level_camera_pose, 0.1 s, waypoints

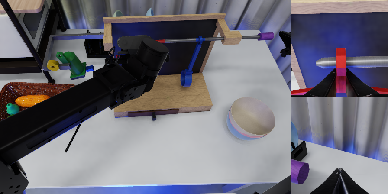R 435 398 500, -38 26 89, 92 -1 40, 0. L -18 421 447, -9 34 94, 100 1 9, 10. Camera 699, 2 84 55, 100 -3 0
R609599375462526589592499540000 L496605362491534594600501509010

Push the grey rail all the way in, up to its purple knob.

L496605362491534594600501509000
